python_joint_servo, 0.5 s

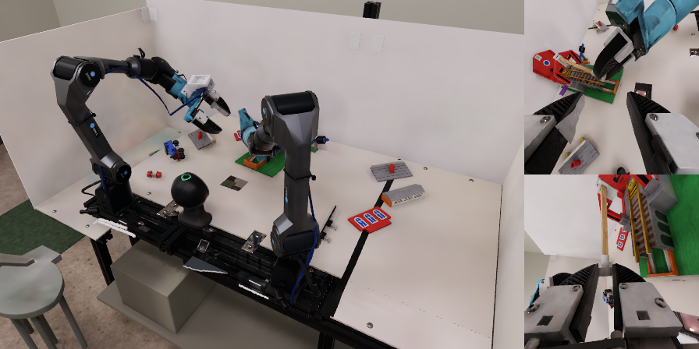R joints 45 97 -43 10 -31 65, 345 49 282, 71 63 -32, -3 -43 -90, 22. L joints -3 79 -54 -53 56 108, 307 118 317, 33 -67 -66, -94 -22 -25, 69. Camera -543 -509 840, 71 40 -57, 49 -87 0
right.servo_j([0.791, 1.684, -0.744, 0.179, -0.540, 1.143])
right.gripper.move(0.022)
left.servo_j([-0.054, 1.373, -0.942, -0.926, 0.978, 1.886])
left.gripper.move(0.069)

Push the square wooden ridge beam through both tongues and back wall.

right.servo_j([0.794, 1.659, -0.720, 0.237, -0.567, 1.122])
right.gripper.move(0.000)
